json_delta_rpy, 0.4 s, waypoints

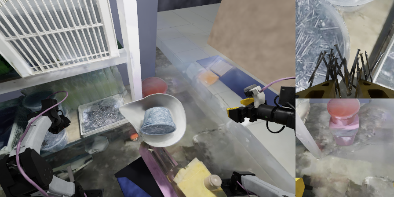R 259 -352 375, 73 34 -59, 42 -91 -1, 89. L 342 541 144, 26 29 -92, 72 -70 -1, 20. Camera -54 55 836, 64 -4 -77, -7 -100 -1

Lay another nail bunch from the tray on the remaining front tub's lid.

{"right": {"position": {"x": 0.0, "y": 0.1, "z": -0.1}}, "left": {"position": {"x": -33.1, "y": 53.9, "z": -6.4}, "rotation": {"roll": 0.0, "pitch": -0.1, "yaw": -7.8}, "grip": 0.00}}
